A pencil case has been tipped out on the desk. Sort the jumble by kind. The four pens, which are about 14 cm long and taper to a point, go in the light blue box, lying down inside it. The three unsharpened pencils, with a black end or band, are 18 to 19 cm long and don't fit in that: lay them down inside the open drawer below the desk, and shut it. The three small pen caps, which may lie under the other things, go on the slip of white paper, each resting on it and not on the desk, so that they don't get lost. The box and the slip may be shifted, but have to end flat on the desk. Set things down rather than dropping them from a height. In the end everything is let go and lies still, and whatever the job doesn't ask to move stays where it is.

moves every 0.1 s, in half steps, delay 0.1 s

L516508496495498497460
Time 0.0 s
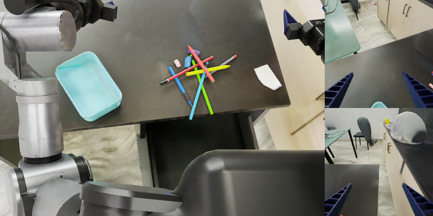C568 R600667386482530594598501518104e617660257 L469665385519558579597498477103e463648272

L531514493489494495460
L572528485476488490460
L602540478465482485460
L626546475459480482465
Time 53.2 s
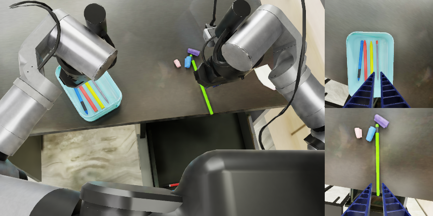C568 R544701346487597518596507528022e597645294 L468693347491594532581488558013e441628270

R497554505e518488517
R504540509
R499526504
R500520502
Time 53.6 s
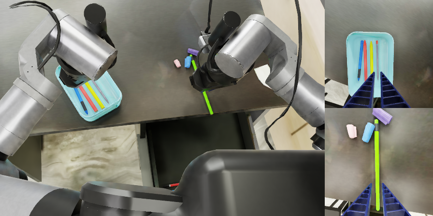C568 R543711347487598518596507528022e599643297 L468693347491594532581488558013e441628270

R500512502500500500478e516484518
R500506500500500500478e521480524
R505502503503498497491
hold
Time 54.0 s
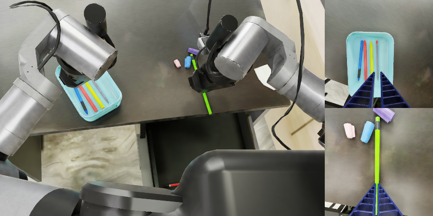C568 R543713347487598518596508528005e601641299 L468693347491594532581488558013e441628270

hold
hold
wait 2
R500486498
R500470498
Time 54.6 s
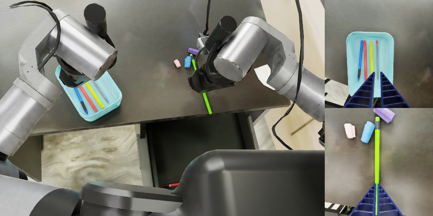C568 R543713347488598518596507528005e602641299 L468693347491594532581488558013e441628270

R511452482500486500496
R520440468502474500496e559480519
R537454441502454500496e588484511
R552470424505438497496
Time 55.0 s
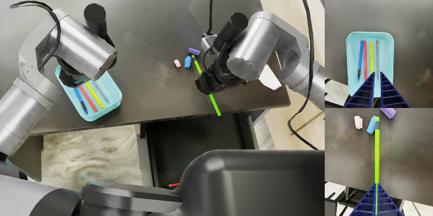C568 R547704341486598516591507541005e610640300 L468693347491594532581488558013e441628270

R562494400502438499496
R566506391502440499496
R567516387502440499496e602488461
R565522388502440500496e598478460
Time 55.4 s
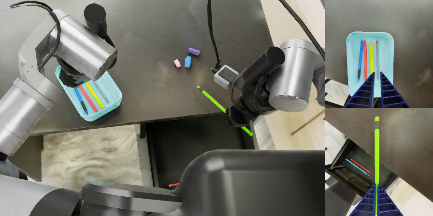C568 R561703322482598511565504576005e629639295 L468693347491594532581488558013e441628270

R559538401502436499496
R548552415502434499496
R530572446502436500496
R518588469500436500496
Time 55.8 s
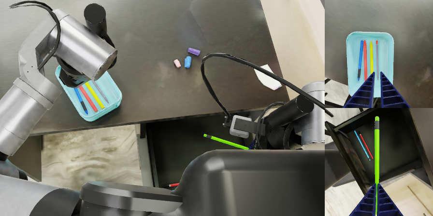C568 R571712304478598504522501598005e644636288 L468693347491594532581488558013e441628270

R511612490502446499496
R506628499502456499496
R507634498500478498496
R508634500e454552470
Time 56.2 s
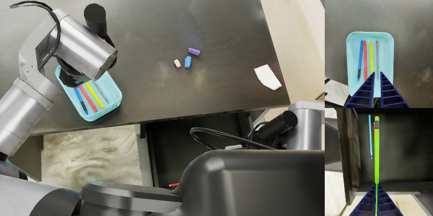C568 R572735302477597497485499599005e641639285 L468693347491594532581488558013e441628270

R507624498e448550469
R506614499
R508580502
R509552498
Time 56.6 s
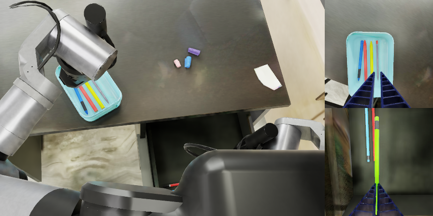C568 R572759302478597497484499599005e632648281 L468693347491594532581488558013e441628270

R504524501
R502508500
hold
hold
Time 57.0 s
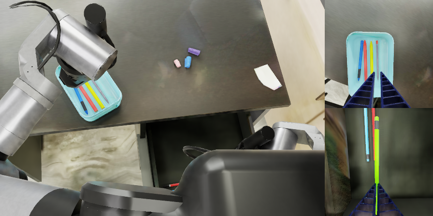C568 R573764301479598497485500599005e629650280 L468693347491594532581488558013e441628270

hold
R498510501
R498522501
R502544500
R504560499
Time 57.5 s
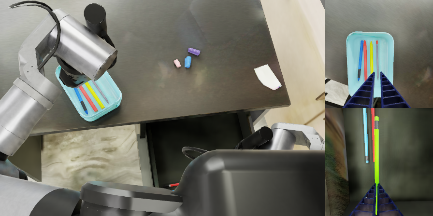C568 R572767302478597497484500599005e626651280 L468693347491594532581488558013e441628270

R507554498
R508540500
R506528501
R506520501
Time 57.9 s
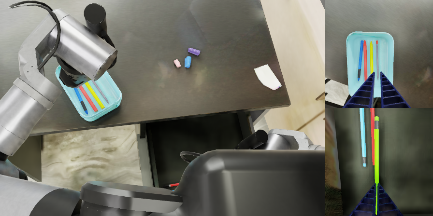C568 R572777301478598497484500599005e618654279 L468693347491594532581488558013e441628270

R503510503500500500514
R501504502500500500510
R501500504500500500506
R499500504
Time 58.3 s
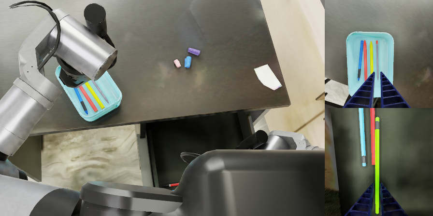C568 R573779301478598496484500599015e615654279 L468693347491594532581488558013e441628270

hold
hold
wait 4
R500484500
R500470500
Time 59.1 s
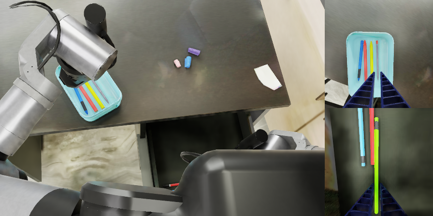C568 R573778301478598496485500599014e616654279 L468693347491594532581488558013e441628270

R498436500500498498486
R494410499501500496486
R491384496501498494500
R492372492502498490500
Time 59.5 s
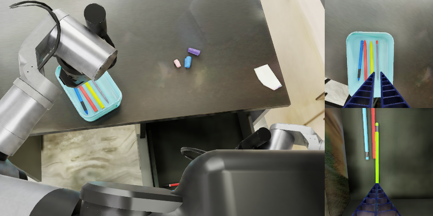C568 R575764301482598497485501599000e627650280 L468693347491594532581488558013e441628270

R514392460503498488500
R535418426503498488500
R558460391501498488500
R560486381500498490500
